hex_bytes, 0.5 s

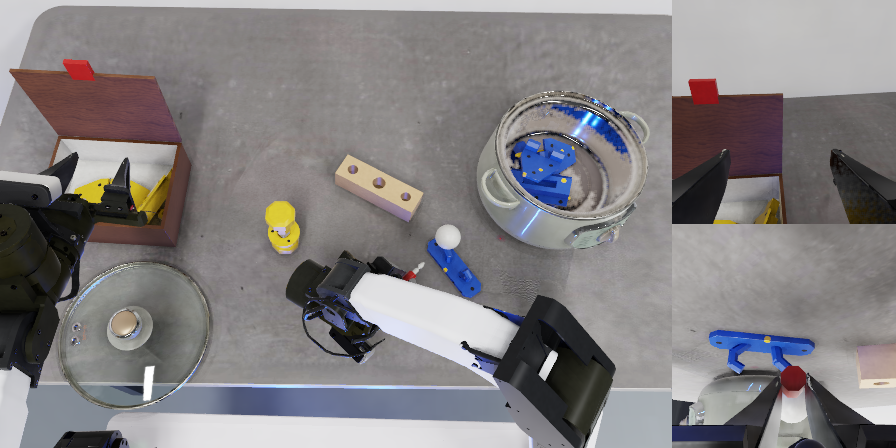R 115 806 272, 50 72 48, -70 2 71, 14. L -284 588 343, 12 27 96, 99 0 -12, 61. Camera 882, 1 91 41, 100 -1 0

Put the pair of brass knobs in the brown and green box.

7C97A77DF800800800FFF5AFA2A9D759E7D689C4BC
